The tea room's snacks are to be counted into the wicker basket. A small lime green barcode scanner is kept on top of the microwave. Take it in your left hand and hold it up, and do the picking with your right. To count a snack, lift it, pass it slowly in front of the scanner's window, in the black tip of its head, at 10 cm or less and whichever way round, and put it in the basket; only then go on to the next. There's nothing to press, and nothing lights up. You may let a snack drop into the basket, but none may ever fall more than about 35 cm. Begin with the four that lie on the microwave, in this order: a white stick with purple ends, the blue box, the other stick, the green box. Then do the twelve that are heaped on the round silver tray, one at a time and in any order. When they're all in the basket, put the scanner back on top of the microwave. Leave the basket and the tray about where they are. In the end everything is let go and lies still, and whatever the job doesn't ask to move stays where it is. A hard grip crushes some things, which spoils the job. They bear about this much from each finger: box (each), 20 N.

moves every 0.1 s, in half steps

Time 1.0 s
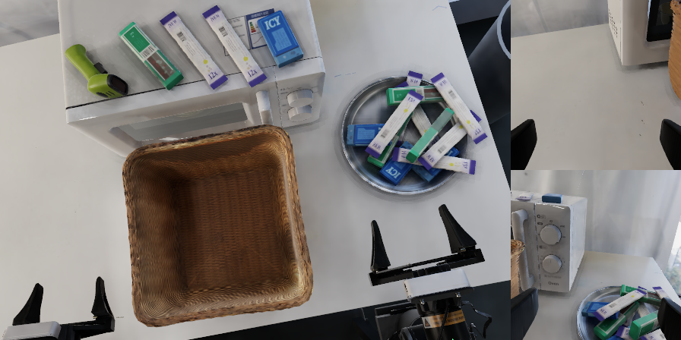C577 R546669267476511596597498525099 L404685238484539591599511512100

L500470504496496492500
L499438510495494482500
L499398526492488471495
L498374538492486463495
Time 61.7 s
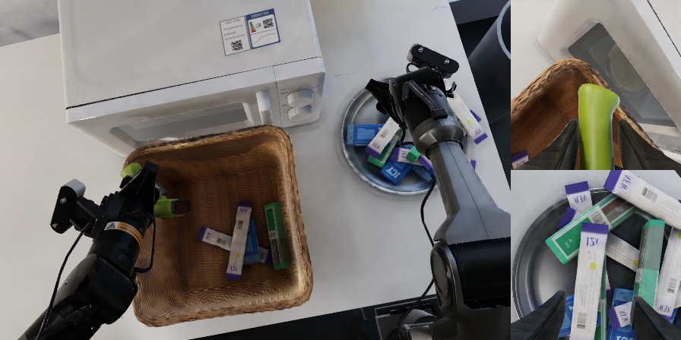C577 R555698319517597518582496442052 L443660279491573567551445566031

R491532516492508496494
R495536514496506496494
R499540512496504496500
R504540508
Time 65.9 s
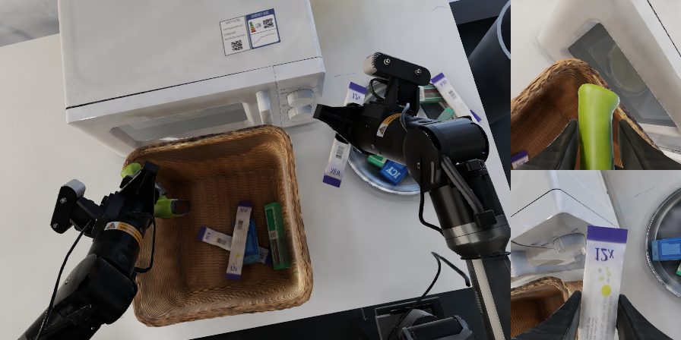C577 R522657301467585540588543482028 L443660279491573567551445566031

R496490498
R496492498
R498492500
R498492502
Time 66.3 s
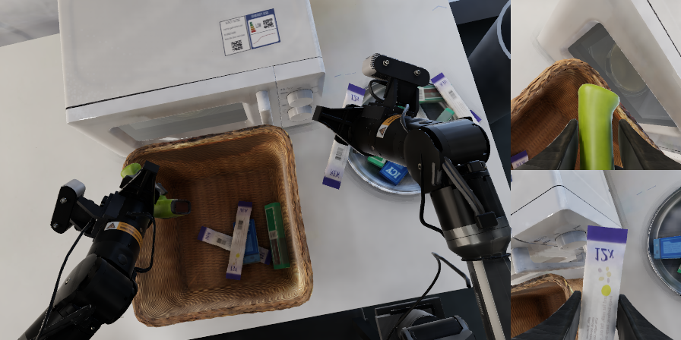C577 R521657301466585539588544482028 L443660279491573567551445566031

R500494502
hold
hold
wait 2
R472494492502496502500
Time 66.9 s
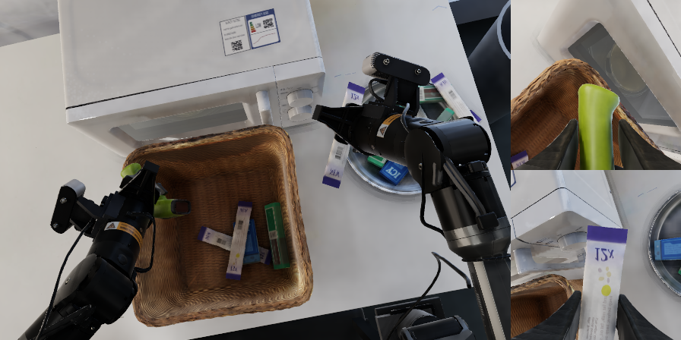C577 R521656301465585540588544483028 L443660279491573567551445566031

R443488483502492502500
R429484478502492502500
R425482478502492502500
R427484480502492502500
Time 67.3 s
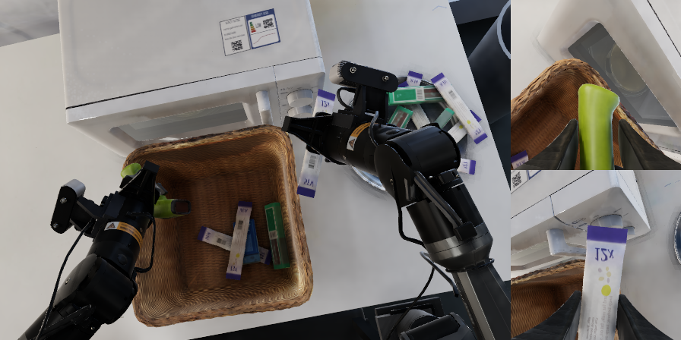C577 R509653296460583538588547489028 L443660279491573567551445566031

R429486482502492500500
R427492482502492500500
R425496484500492500500
R427496486500492500500
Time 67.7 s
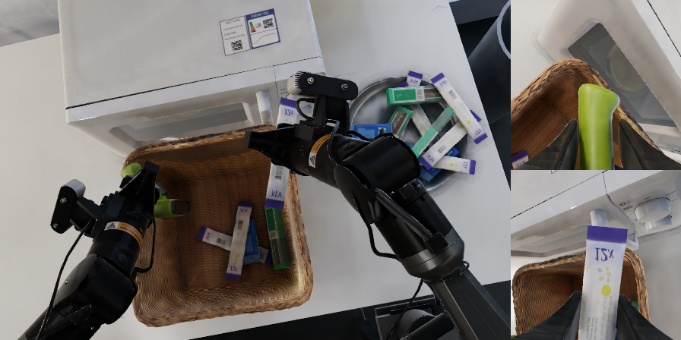C577 R496649292456582537587549496028 L443660279491573567551445566031

R427496482500492500500
R425500474502492498500
R429502472500492498500
R434506464502490498500
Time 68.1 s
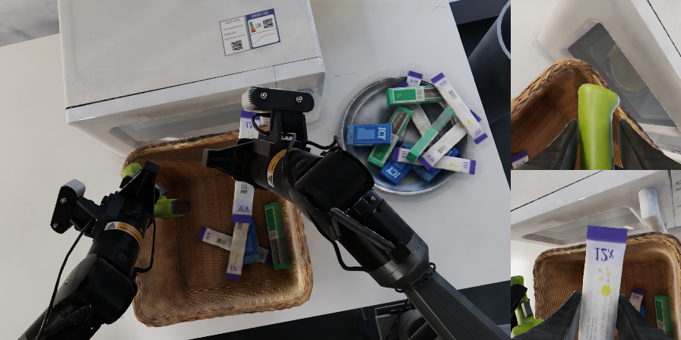C577 R485647287453581535587550502028 L443660279491573567551445566031

R436508456502488500500
R446510459502490500500
R462510470502494500500
R475510479
